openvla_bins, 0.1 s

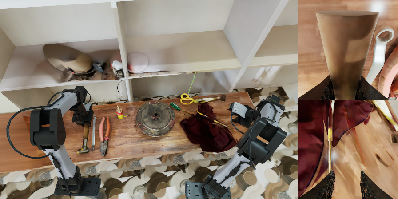R 457 97 987, -33 15 93, 45 -84 30, 37. L -343 143 1024, 4 66 75, 100 -7 1, 24. Camera 963, -1 -55 -83

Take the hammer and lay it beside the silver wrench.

128 128 128 127 128 128 99 128 128 128 128 128 128 0
